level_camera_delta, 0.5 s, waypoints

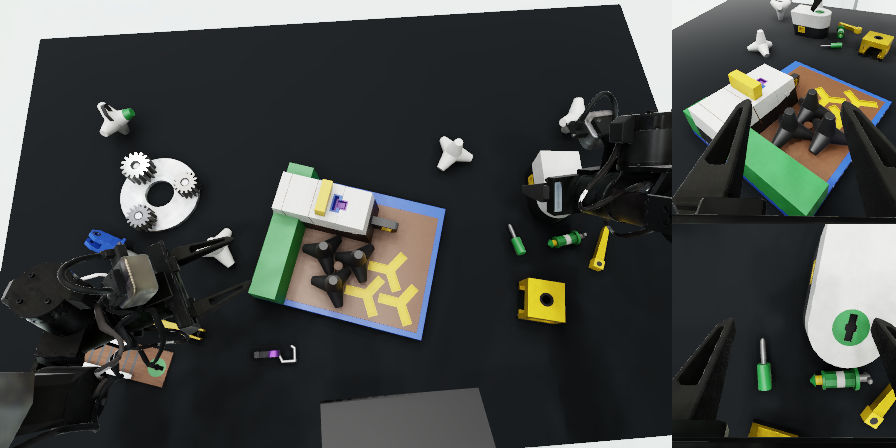R 333 575 246, -8 87 49, 99 1 15, 81. L -129 498 107, 89 10 44, 43 3 -90, 53. Camera 677, 0 95 30, 100 0 0

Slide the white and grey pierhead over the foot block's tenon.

R536516503502519498501 L500500500500500500501
